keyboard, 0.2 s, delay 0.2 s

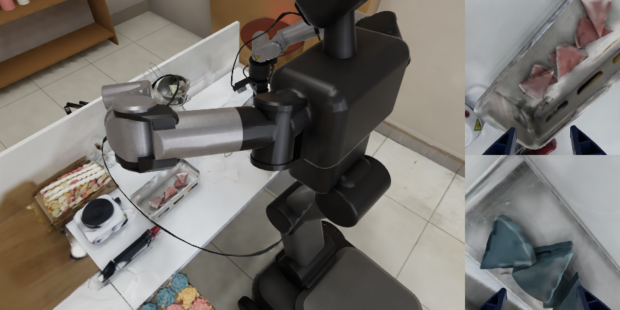R 115 952 1075, 0 100 0, -29 0 96, 49. L -266 808 632, 0 100 0, 100 0 7, 37. Camera 1011, 0 77 63, 100 0 0

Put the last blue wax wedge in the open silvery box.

R> r25 s1 x1
